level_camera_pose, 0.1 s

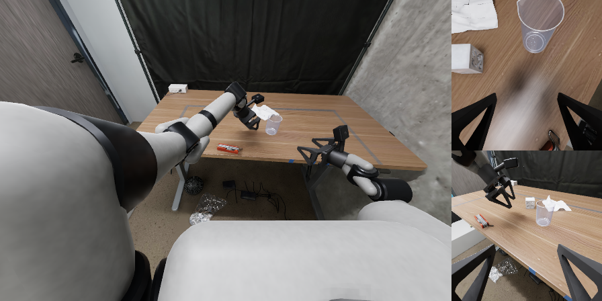R 325 384 409, -52 21 83, 85 1 53, 89. L 128 418 600, 50 82 29, 50 0 -87, 89. Base. Camera 513, 0 72 70, 100 -1 0
R581596352448521583585501553089 L532604400550582529550500413089 B500500500

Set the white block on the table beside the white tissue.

L532604400549582529550500413089 B510501500
